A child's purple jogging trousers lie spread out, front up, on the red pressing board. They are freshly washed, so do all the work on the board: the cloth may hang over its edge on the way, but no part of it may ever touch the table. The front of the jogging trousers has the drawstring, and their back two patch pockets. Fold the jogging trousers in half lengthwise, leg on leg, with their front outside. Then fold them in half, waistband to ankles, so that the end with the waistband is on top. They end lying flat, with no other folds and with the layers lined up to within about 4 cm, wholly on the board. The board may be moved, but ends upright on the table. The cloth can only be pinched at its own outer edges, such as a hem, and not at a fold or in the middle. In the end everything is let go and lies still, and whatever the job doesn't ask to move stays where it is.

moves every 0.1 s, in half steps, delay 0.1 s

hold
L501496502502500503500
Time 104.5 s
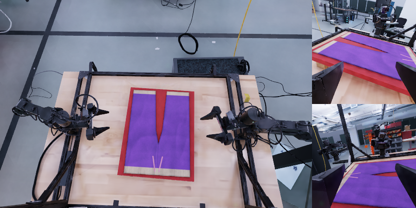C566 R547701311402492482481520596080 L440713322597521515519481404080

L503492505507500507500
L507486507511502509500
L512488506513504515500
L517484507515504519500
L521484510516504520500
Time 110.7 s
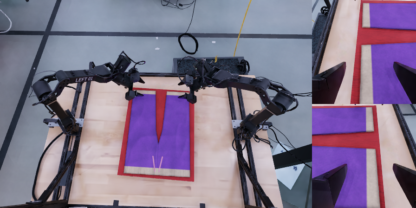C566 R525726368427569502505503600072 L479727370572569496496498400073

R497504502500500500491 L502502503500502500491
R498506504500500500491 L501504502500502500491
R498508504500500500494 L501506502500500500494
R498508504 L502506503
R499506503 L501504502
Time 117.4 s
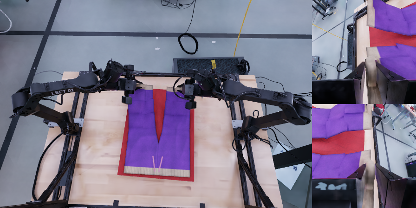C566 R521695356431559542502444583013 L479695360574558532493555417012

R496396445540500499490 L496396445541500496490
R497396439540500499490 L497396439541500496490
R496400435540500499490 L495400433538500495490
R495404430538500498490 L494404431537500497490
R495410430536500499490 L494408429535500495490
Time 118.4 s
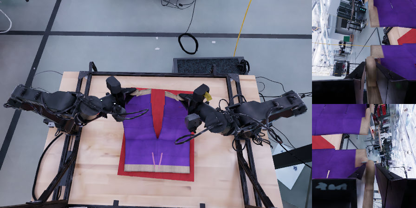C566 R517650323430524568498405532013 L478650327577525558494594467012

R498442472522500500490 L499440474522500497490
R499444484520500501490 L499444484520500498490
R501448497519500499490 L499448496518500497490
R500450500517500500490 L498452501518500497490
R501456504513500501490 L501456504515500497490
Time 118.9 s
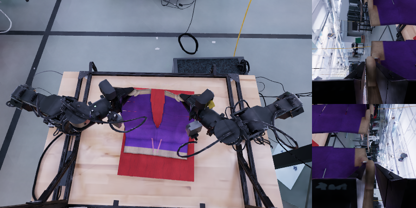C566 R517637319430512571497401514013 L478637323578513561495599485012

R501460504513500501490 L499458506513500498490
R501464504510500500490 L498462504510500498490
R502464506510500500490 L499466503509500499490
R502468510510500500490 L500468510509500499490
R502470513508500502490 L499470513508500497490
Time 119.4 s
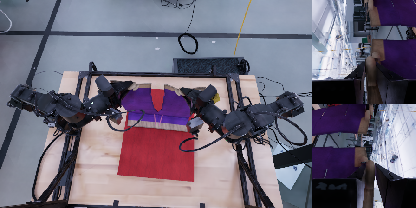C566 R516628320431505572496400504013 L478629325578507563496600495012

R503472515506500501490 L500474517508500497490
R504472519506498501490 L500474517506502498490
R503474522506498501490 L500476522506502498490
R503476522506500501490 L500476522505500497490
R503478522504500502490 L500478522506500498490
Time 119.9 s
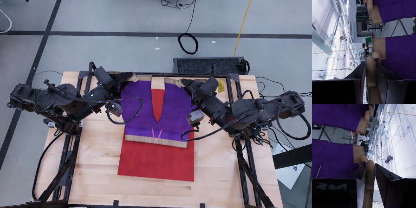C566 R516623325430502572495400498013 L479623330578502563496600501012

R503480522504500502490 L499480523
R504480524 L500482522
R504480524 L499480523
R504482524 L502484523
R504484524 L502484523
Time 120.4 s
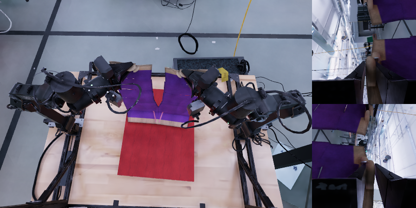C566 R517619331431500572495400496013 L479619336578501563496600503012

R504484527 L502486523
R504484527 L500486524
R505484525 L498484526
R503486525 L500486524
R503486525 L500488524
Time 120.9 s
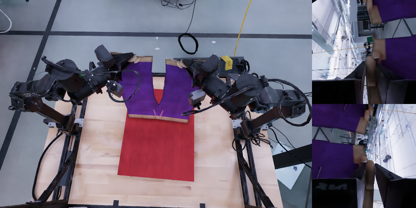C566 R517616337431501572495400497013 L480616342578502563496600503012

R503488525 L501488526
R504488527 L503490525
R504488527 L501488526
R504488527 L501490526
R504492527 L498490526
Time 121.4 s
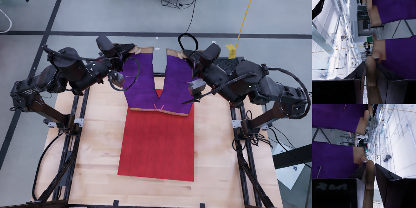C566 R517614344431501572495400497012 L480615349578502563496600502012

R504492527 L500492524
R504492527 L501494526
R504492527 L501494526
R504494527 L499492527
R502496528 L501494526
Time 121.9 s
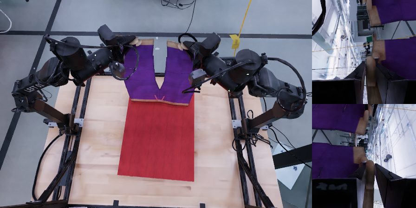C566 R518614352431501572495400497012 L481614356578502563496600502012

R503494525 L500494524
R503494515 L500494514
R503494515 L499494513
R503494518 L500496517
R504494517 L500496517
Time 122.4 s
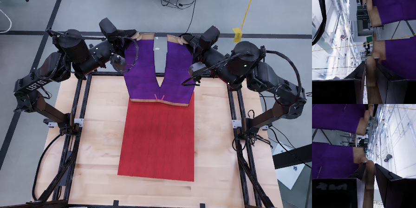C566 R518613357431502572495400498012 L481614361578502563496600502012

R503496515 L500496514
R503496515 L499494513
R503494515 L499494513
R502496510 L498494511
R501496509 L500496510
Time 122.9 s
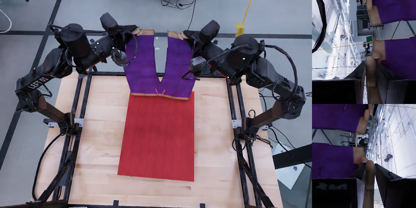C566 R518613361431502572495400498012 L481614365578503563496600501012

R502498510 L498496508
R502496510 L498496508
R501494509 L500496507
R502494506 L500496507
R503494508 L500498507
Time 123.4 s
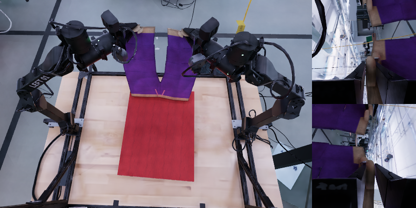C566 R519613363431502572495400498012 L482614367578503563495600501012

R502496503 L499496503
R503496505 L499494503
R503494505 L497494507
R502494506498498501490 L498496508
R503494508 L500496507
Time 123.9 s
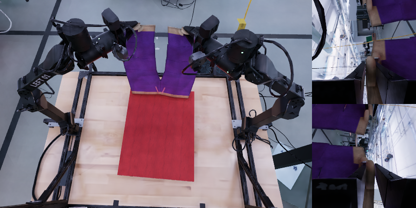C566 R519613365431502572495400499012 L482614369578503563496600501012

R503496508 L499496506
R503496508 L499496506499500498490
R502496506 L497496507
R499496503 L499496503
R503494501
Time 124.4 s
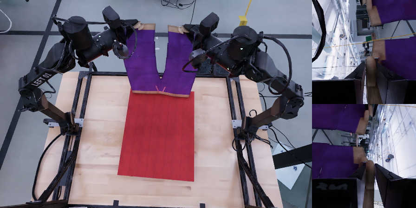C566 R519613367430503572495400499012 L482614371577503563496600500012

R502496499 L499494498
R503494498 L497494499
R502496499 L497494499
hold
R503496501
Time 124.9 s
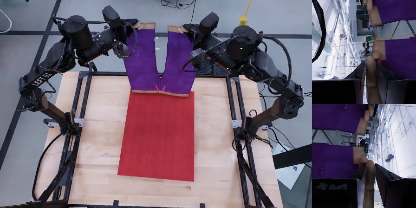C566 R519613367430503572495400499012 L482613371578503563496600501012

hold
hold
hold
hold
hold
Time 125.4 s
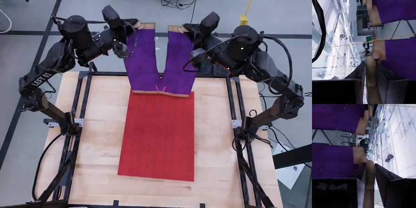C566 R519613367430502572496400499012 L482613371578503563496600501012

hold
hold
hold
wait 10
R501502494 L500502493497500499490
R499504488498500501490 L498504487
